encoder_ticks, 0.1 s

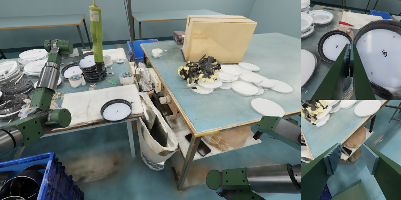R joints 138 -109 -57 -150 -34 132 -30, 458 -413 112, 70 -15 -70, -44 -86 -26, 41. L joints -154 -95 81 -52 16 62 -15, 972 470 139, 79 13 -59, 25 -96 13, 2. Torso joints 569. Base. Head 0 40. Camera 135 1 522, 77 0 -64, 1 -100 0
3623,809,1404,340,1665,3547,1705,41,295,965,2975,1454,2229,2756,1883,2,569,0,0,2048,2048,2504

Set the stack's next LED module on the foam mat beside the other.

3623,809,1404,340,1665,3547,1705,40,294,964,2975,1448,2229,2763,1887,0,569,0,0,2048,2048,2504
